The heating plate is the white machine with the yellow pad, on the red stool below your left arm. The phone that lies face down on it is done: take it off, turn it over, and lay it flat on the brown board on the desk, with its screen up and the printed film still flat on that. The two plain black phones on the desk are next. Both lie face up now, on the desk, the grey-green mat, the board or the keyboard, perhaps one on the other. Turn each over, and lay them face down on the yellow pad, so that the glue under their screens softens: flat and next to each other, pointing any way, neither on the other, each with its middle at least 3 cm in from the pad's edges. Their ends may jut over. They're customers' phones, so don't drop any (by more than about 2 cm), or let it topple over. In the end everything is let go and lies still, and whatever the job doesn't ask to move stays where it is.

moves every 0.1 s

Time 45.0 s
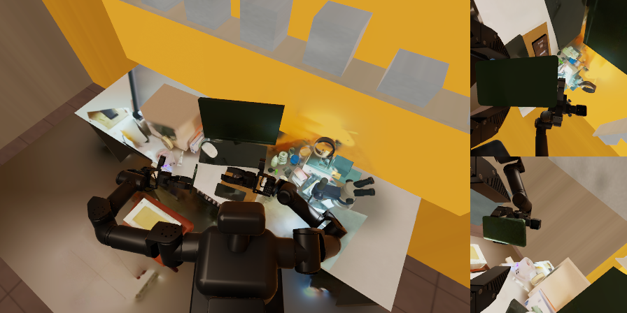C558 R476774401404502529523565573108e601777323 L444792391595531493517429431084e371736322

R504510498501496489500 L473523497500498510490
R504510498501497489500 L472523496500497510490
R504510498501497490500 L472524496499497510490
R503510497500496490500 L472524496499498510490
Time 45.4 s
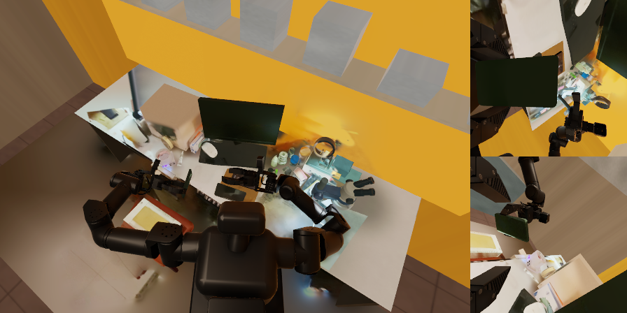C558 R478779400405517525530560574108e603773327 L433802389590544495529432432084e370735319

R504511498500496489500 L472524497499498510490
R505510500501496489500 L471524496499497510490
R504510500501496489500 L471525496499497510490
R504510500500496489500e497493513 L471525496499498510490
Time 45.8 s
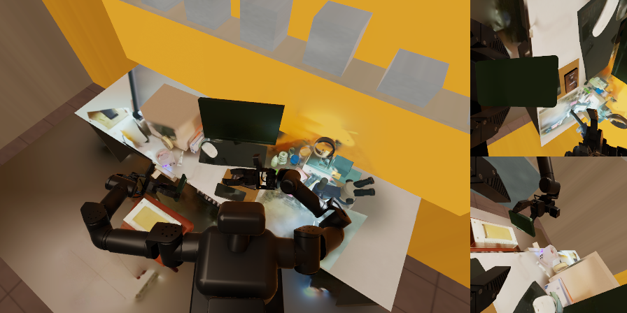C558 R480784399407532519535554577108e604769333 L422812387582557497541437434084e369734317

R504510499500496489500e496494513 L472524496500498510490
R504508500501497490500 L472524496500497510490
R504508500501497490500 L472524495499497510490
R503510498500496490500 L472524495499498510490
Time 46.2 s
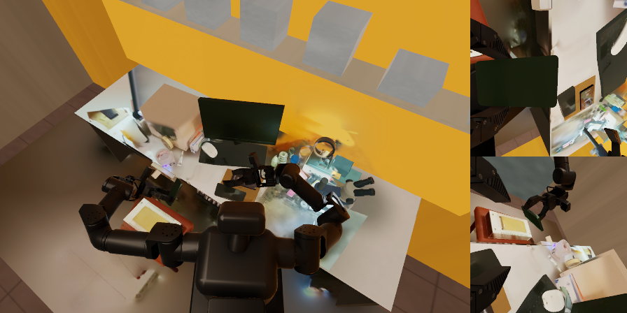C558 R482789399413546515539548579108e602766338 L411822385573568499552443436084e369734315

R503510499501496490500 L471524496499498510490
R503510499501496489500 L471525496500498510490
R503510498500496489500 L472524495500498510490
R503509499500496490500 L472524494499498510490
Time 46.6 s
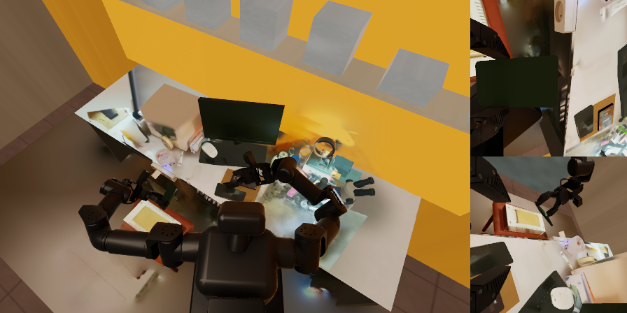C558 R483794398420559511542541581108e599762344 L399832383562578500561451438084e369734315

R503510499500496489500 L471524495499497510490
R503510499501496489500 L471525495499497510490
R503509498501496490500 L472525495499498510490
R504511499500496489500 L472524495500498510490
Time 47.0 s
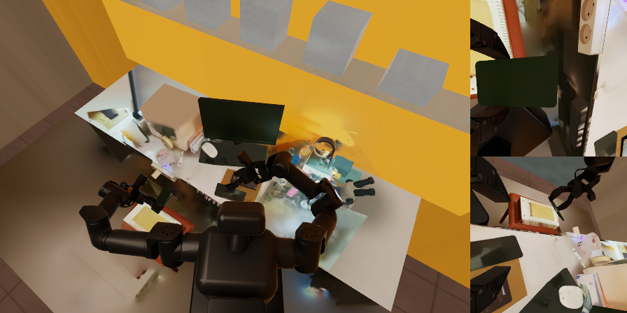C558 R485799398430571508543534584108e594758350 L387842381550587501570460440084e369735315

R503511498500496489500 L473524495500498510490
R503509499500496490500 L472525495499498510490
R503510498500496490500 L473525495499498510490
R504510499501497489500 L472524495499498510490
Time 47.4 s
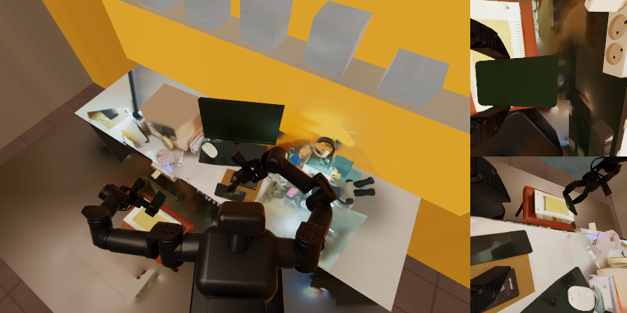C558 R487803397441581505544526586108e589754356 L376852379537593501577471443084e370738317

R503510497500496489500e491477516 L472524494499499510490
R503511498500496489500e491473516 L471525495500498510490e503513502
R506511501501496489500 L472525494499498510490e503514501
R505511499500496489500 L472524494499498510490
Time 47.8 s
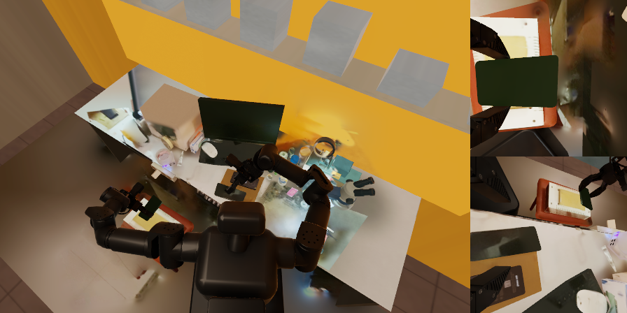C558 R489808397454589503543519588108e583746361 L365862377523597501581482444084e371742318

R504511498500496489500 L472524496500498510490
R503511498500496489500e484476513 L471524495500498510490
R504511498500496489500e484473513 L472525494499498510490
R508511501501496487500 L473526494499498510490
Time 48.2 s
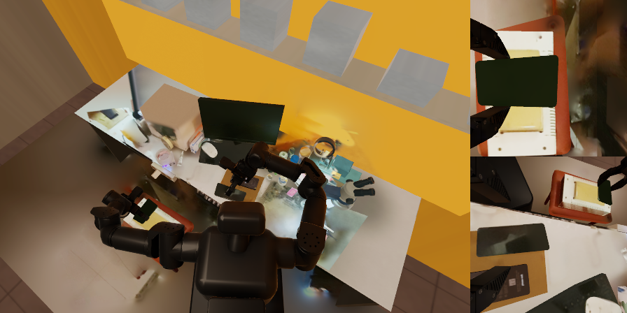C558 R490813396469595501540512591108e576739366 L354872375509600501584493447084e374748321

R506511500501497489500 L476524495499498509490
R504510499500497490500 L483523496499498505490
R504509498500497491500e481478507 L490521498500499503490
R502507499500497492500e484475507 L492517497
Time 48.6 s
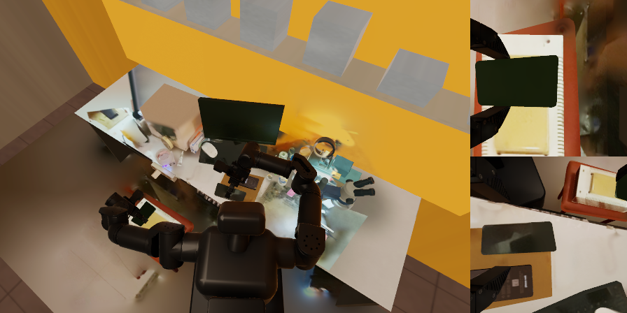C558 R491817395482598500537507592108e568734368 L348881375502600501585499448084e378755324

R506506502501498492500 L493514497500500502490
R504504501501499495500 L494510497
R503505499500498495500e489485503 L497509498
R504506499500498494500e485481503 L497508499
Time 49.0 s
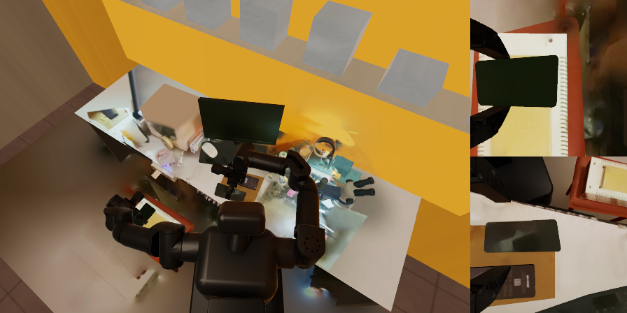C558 R492819395490599501536503593108e562729369 L347885374501600501586500448084e380759326

R505505501501498493500 L499508499
R504505501500498494500 L498507499
R503505499500498494500 L498507498
R503504500500499495500e485487500 L498506498
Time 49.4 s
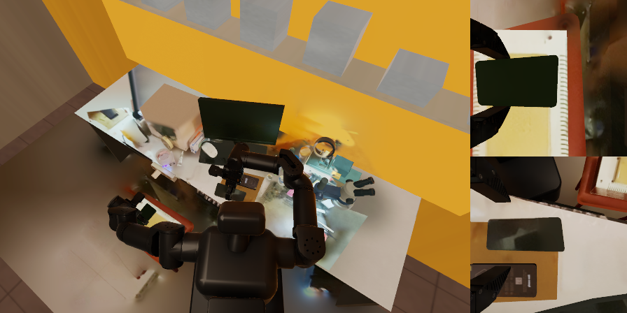C558 R493822395498600501533500594108e557726370 L347888374501600501586500448084e383762328

R501502499e492488500 L497503498
R503499503 L498501499
hold
hold
hold
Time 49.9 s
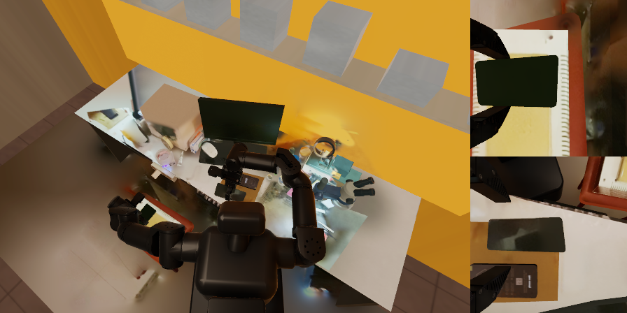C558 R494822395500600501533499594108e555723370 L347888374501600501586500448084e384763328

R500506500500500500488 L499500499499500501514
R500512501500500500488 L499499499499500501513
R499515499499500500490 L500499501500500500510
R499515498499500500495 L499499501500500500505
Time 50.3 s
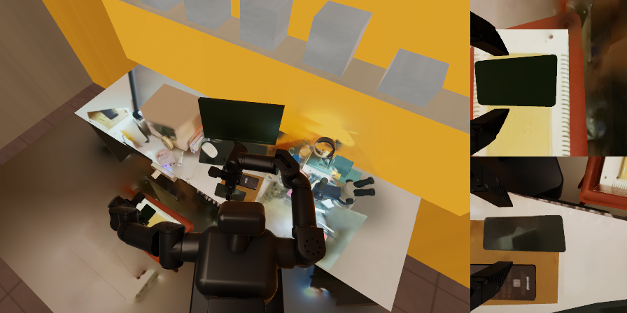C558 R494826396500600501533499594097e554725370 L347888374500600500586500448095e383762328

R499514499 L499495500
R499514499 L501492500
R499513498 L500484500
R499512498 L501478501
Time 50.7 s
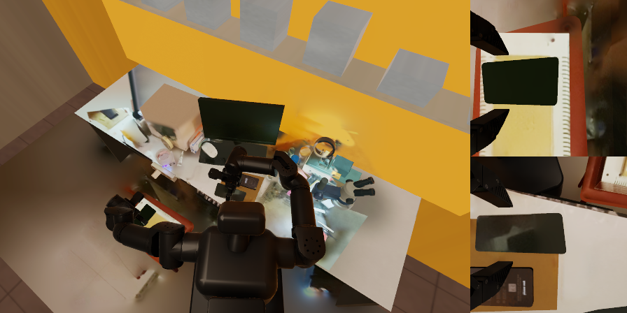C558 R493831396500600501533499594096e553728369 L346884373500600500586500448095e380758326

R499510498 L502474502
R499508499 L503477502
R500507499 L502480502
R500504499 L502489503
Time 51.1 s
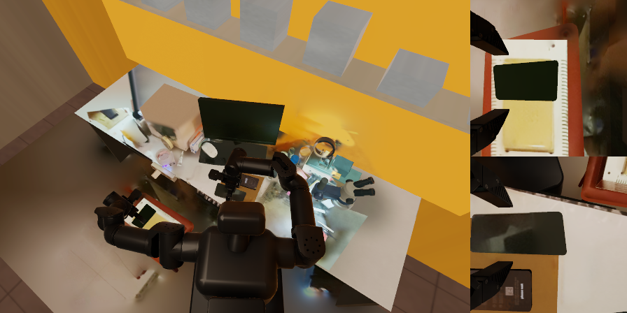C558 R493833396500600501533499594096e553729369 L346875373500600500586500448095e375750322

R500503498 L501491503
R499503499 L501490501
R499503499 L500489501
R500503499 L500490502
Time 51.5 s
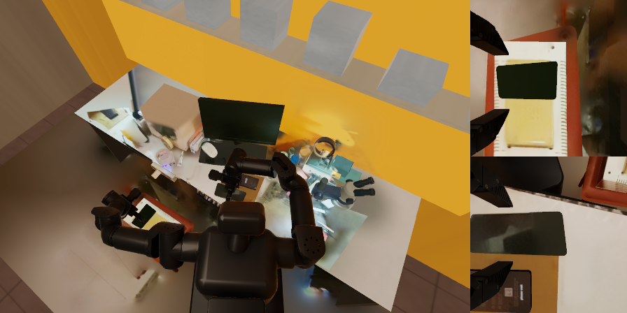C558 R493834396500600501533499594096e552730369 L347872373500600500586500448095e373747321

R500503499 L500491502
R500503499 L500491502
R500503499 L501492501
R500502498 L501493501
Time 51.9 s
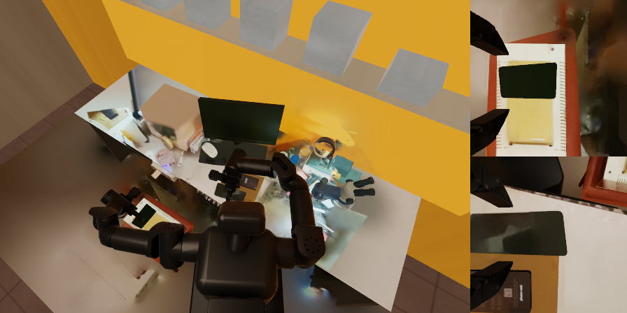C558 R493834396500600501533499594096e552730369 L347869373500600500586500448095e372745319

R499502498 L500496501
R499501499 L500498501
hold
hold
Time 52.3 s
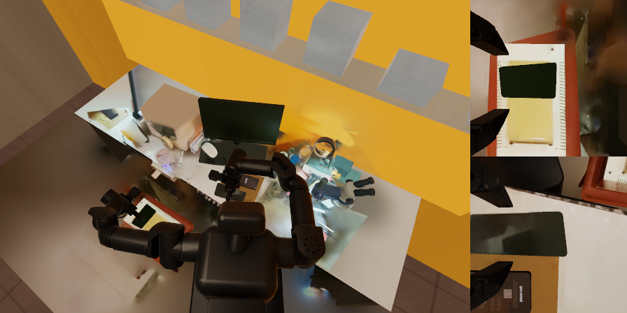C558 R493835395500600501533499594096e552730369 L347868374500600500585500448095e372745319

hold
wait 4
R500501500500501500461
R500501500500501500461
R500500499500500500467
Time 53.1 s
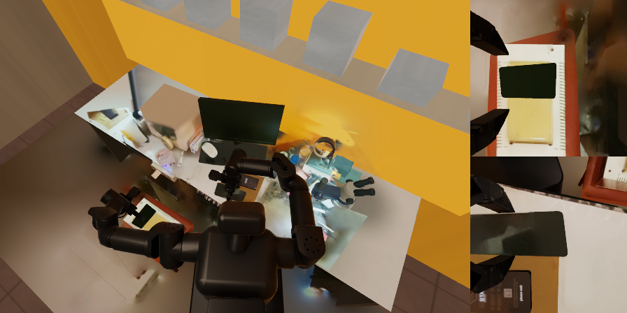C558 R493835396500600501534499594076e552730369 L347868374500600500586500448095e372744319

R500500498500500500482
R500500499500500500482
R501500500500500500482
hold
R500490501 L512493501501501495506
